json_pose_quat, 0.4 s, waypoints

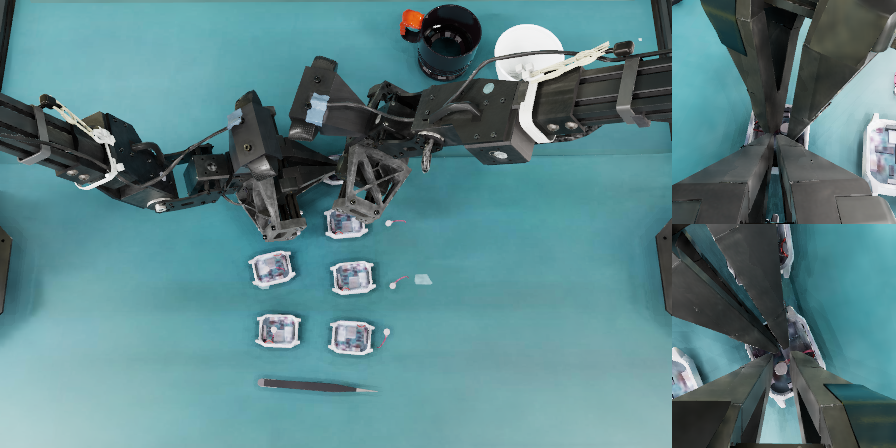R 135 -17 20, 12 41 -90, 96 -29 0, 5. L 135 5 21, 24 -87 -43, -96 -27 -1, 0. Camera -161 -9 783, 28 1 -96, 0 -100 -1
{"right": {"position": [0.135, -0.017, 0.020], "rotation": [0.130, -0.783, -0.582, -0.175], "gripper": 0.005}, "left": {"position": [0.135, 0.005, 0.021], "rotation": [0.320, 0.671, -0.515, 0.428], "gripper": 0.000}}

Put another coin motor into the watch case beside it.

{"right": {"position": [0.137, -0.016, 0.025], "gripper": 0.020}}
